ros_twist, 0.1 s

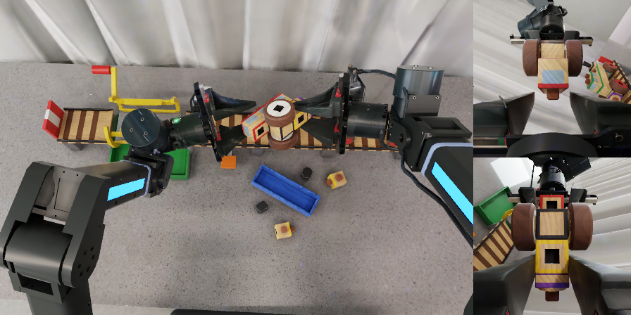R 419 -99 302, 27 92 -28, 37 17 91, 31. L 425 -22 286, 21 -97 9, -38 -16 -91, 46. Camera 150 3 845, 33 1 -94, -1 -100 -1

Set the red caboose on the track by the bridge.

right_twist: {linear: {x: 0.000, y: 0.000, z: 0.000}, angular: {x: 0.00, y: 0.00, z: 0.00}}
right_gripper: {position: 0.001}
left_twist: {linear: {x: 0.016, y: -0.058, z: 0.001}, angular: {x: -0.03, y: -0.02, z: 0.01}}
left_gripper: {position: 0.047}
